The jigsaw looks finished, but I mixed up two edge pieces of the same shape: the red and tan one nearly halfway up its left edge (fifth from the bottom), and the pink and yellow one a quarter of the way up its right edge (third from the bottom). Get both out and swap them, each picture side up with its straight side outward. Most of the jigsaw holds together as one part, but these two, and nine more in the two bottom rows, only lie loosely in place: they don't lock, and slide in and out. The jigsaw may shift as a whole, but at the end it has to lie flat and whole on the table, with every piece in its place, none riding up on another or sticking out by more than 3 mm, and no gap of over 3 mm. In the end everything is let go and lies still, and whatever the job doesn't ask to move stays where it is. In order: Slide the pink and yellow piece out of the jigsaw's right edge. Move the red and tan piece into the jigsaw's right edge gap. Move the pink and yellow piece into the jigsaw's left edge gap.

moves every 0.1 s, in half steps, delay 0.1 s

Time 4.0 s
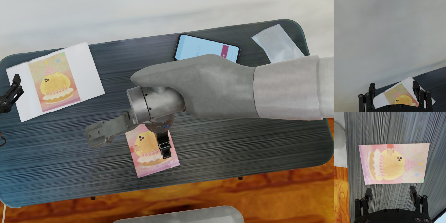C574 R497722304499600499468501595071e568620296 L419682325513528595599501486071e442707205

R502498504
hold
hold
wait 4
R479510490496500502460
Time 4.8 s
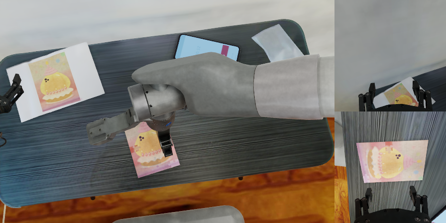C574 R497722305500600499470501595071e567620296 L419682325513528595599501486071e442707205

R458522476492500501460
R449536465488500503464
R455538467490500503482
R468530477492500501492e464512498
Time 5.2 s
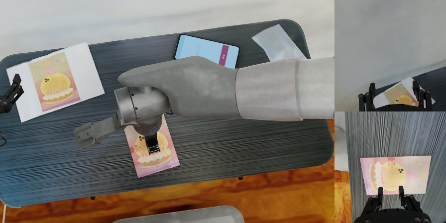C574 R490727301499600494470505595027e562624296 L419682325513528595599501486071e442707205

R476526482494500501500e466506497
R483526492496500500500
R483524488
R487522487
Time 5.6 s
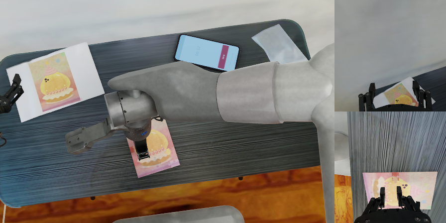C574 R484732298498600490470508595022e556626296 L419682325513528595599501486071e442707205

R489518489496500502500
R491514491
R493514491
R493514491
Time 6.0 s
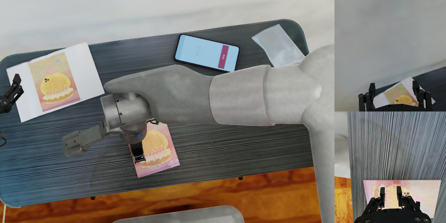C574 R482734297497599489470510595022e554629296 L419682325513528595599501486071e442707205

R495510493
R499510494
R500512496
R500510496
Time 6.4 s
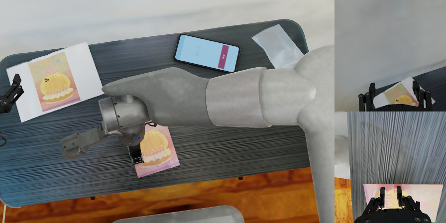C574 R481736296497599489470510595022e553630296 L419682325513528595599501486071e442707205

R500506498
hold
R500502498
R500502496
R500502496
R500502496
R500502496
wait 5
R500504498
R500510498
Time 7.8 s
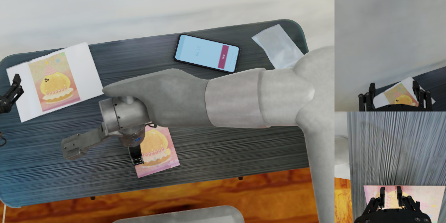C574 R481737296497599488470510595022e553631296 L419682325513528595599501486071e442707205

R500510498
R500508500
R500504504
hold
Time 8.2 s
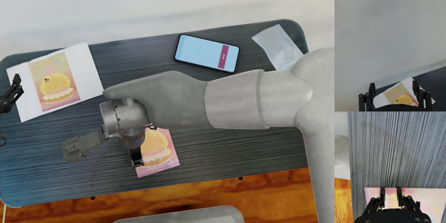C574 R481738295497599488470511595022e552632296 L419682325513528595599501486071e442707205

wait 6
R500500500
R498500498
R494500495
R492500495
R490500495
R488500495
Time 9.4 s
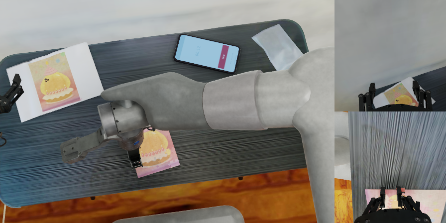C574 R480738295497599488470510595021e551632296 L419682325513528595599501486071e442707205

R486500495
R484500496
R484500496
R484500496
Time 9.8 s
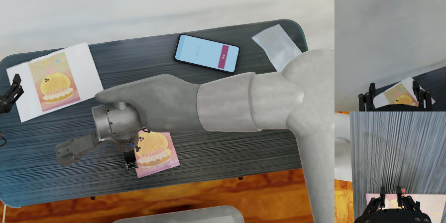C574 R478738294497599489470510595021e549633296 L419682325513528595599501486071e442707205

R484500496
R486500495
R489500491
R489500489
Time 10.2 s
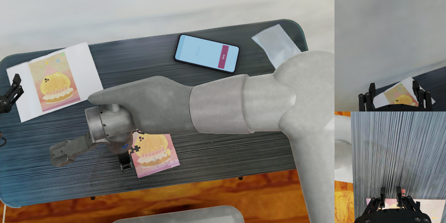C574 R475738293497599489470510595021e547634295 L419682325513528595599501486071e442707205

R491502485
R496502482
R503502472
R507502465
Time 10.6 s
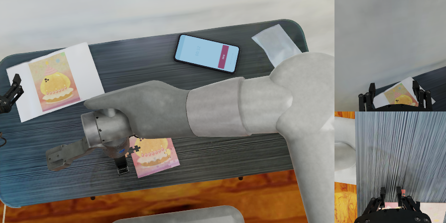C574 R474738290497599489470509595021e546635295 L419682325513528595599501486071e442707205

R511502465
R511502465
R511502469
R511502471
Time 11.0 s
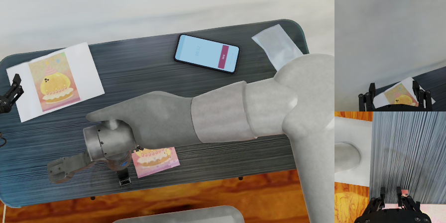C574 R475738284497599489470509595021e548636295 L419682325513528595599501486071e442707205

R508496483e498484500
R502490496e492472499
R528484523502498496500
R553482531501500494500
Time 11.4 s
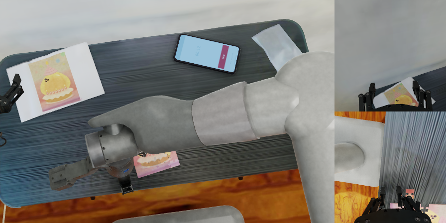C574 R477738281497599487470511595021e549634296 L419682325513528595599501486071e442707205

R545486531
R545490529504500496500
R557490530503500494500e528458501
R544492526e516462498
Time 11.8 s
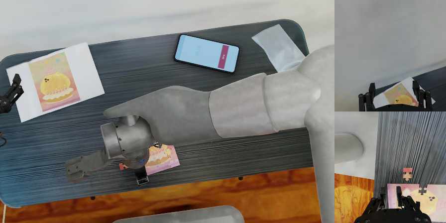C574 R487736286501599488470512595021e555629296 L419682325513528595599501486071e442707205

R543494528504500496500
R550498525503500494500
R548498527
R536500524502500496500
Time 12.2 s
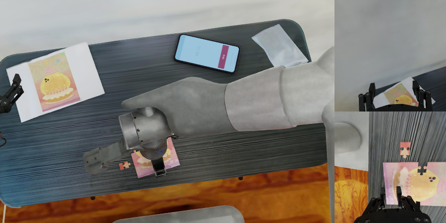C574 R496735290504599489470512595021e559623296 L419682325513528595599501486071e442707205

R530502519
R525502514
R521500514e506486497
R517498512502500498500e502486498
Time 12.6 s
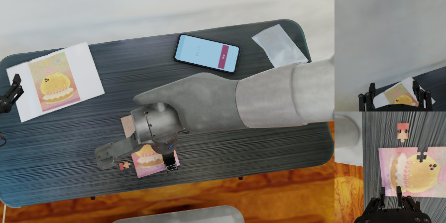C574 R502736293506599489470512595021e562622296 L419682325513528595599501486071e442707205

R517498512
R513500509
R513500511
R507502509
